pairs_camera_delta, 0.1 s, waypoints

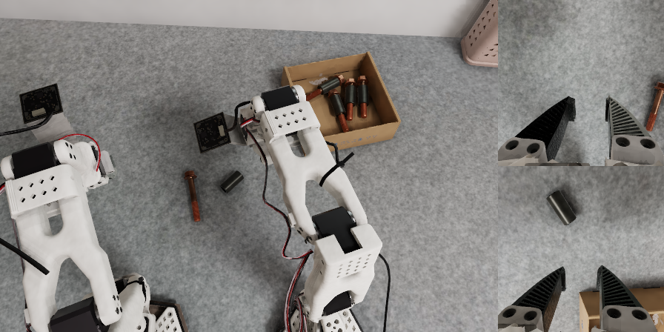R 20 -29 534, -6 28 96, -23 -94 26, 29. L -193 12 471, -13 12 98, 92 -35 17, 27. Camera 557, 2 -40 -92

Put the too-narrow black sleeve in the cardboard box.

R: position x=-17 y=+11 z=-4 rotation rx=-1.7 ry=-2.7 rz=-10.3 grip=+1 | L: position x=+1 y=+0 z=+0 rotation rx=+0.2 ry=+0.2 rz=+0.3 grip=+1
